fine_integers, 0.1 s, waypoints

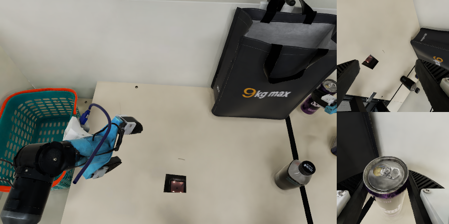R 566 -460 293, 80 42 -42, 46 -89 -2, 57. L 277 173 383, 45 -44 -78, 60 -50 62, 92. Camera 46 59 974, 50 2 -87, 6 -100 2
56558,-45974,29312,-23787,-5600,-15091,5678,27742,17259,38265,22623,10447,3150,9220

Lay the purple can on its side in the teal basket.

52419,-46892,30474,-23726,-5695,-14974,4656,27745,17259,38265,22665,10428,3174,9220
